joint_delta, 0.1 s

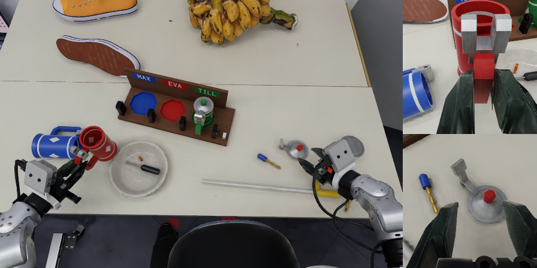R joints 14 -67 -14 -15 52 26 29, 270 -252 58, 71 41 -57, 50 -87 -1, 43. L joints 20 60 33 -2 -49 15 -50, 266 297 111, 81 -47 -34, -50 -87 1, 14. Camera 79 30 678, 39 -2 -92, -5 -100 0

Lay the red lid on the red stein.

R507497492528494491516501 L500500500500500500500486
